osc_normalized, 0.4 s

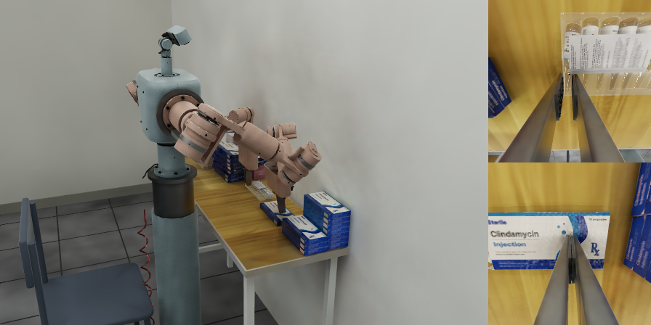R 406 -117 43, 17 -1 -99, -3 -100 1, 0. L 390 197 41, 0 0 -100, -4 -100 0, 10. Camera -383 -1654 871, 35 87 -34, 93 -38 0

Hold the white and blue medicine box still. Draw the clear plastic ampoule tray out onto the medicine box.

[-0.002, -0.008, 0.008, 0.000, 0.000, 0.000, 1.00, -0.004, -0.003, 0.029, 0.000, 0.000, 0.000, 0.91]
